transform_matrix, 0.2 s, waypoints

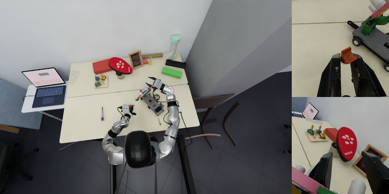R 465 -84 263, 58 82 -6, 76 -51 39, 39. L 341 62 100, 85 -27 -45, -20 -96 19, 12. Camera 45 -41 994, 38 -2 -93, -9 -100 -2
right matrix: -0.290 0.765 0.575 0.465 0.275 -0.509 0.816 -0.084 0.917 0.395 -0.062 0.263; gripper: 0.039
left matrix: 0.486 -0.199 0.851 0.341 0.070 -0.962 -0.265 0.062 0.871 0.189 -0.453 0.100; gripper: 0.012

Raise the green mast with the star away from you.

right matrix: -0.265 0.772 0.577 0.465 0.285 -0.509 0.812 -0.084 0.921 0.380 -0.086 0.259; gripper: 0.038
left matrix: 0.481 -0.192 0.855 0.341 0.063 -0.966 -0.252 0.061 0.874 0.175 -0.452 0.100; gripper: 0.000
